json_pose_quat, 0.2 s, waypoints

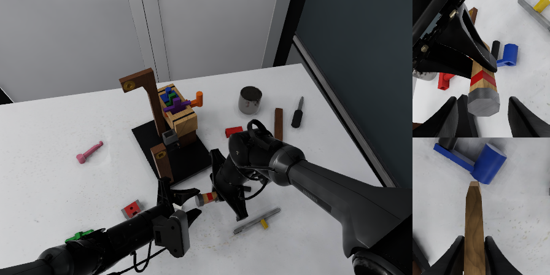R 310 -122 77, 4 23 -97, -98 -18 -8, 15. L 294 -61 92, 43 -80 -42, -66 3 -75, 44. Camera 81 -54 646, 57 -9 -81, -16 -99 0
{"right": {"position": [0.310, -0.122, 0.077], "rotation": [0.099, -0.767, 0.631, 0.058], "gripper": 0.015}, "left": {"position": [0.294, -0.061, 0.092], "rotation": [0.031, 0.438, -0.718, 0.539], "gripper": 0.044}}

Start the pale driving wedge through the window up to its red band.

{"right": {"rotation": [0.098, -0.768, 0.631, 0.059], "gripper": 0.000}, "left": {"position": [0.297, -0.066, 0.090]}}
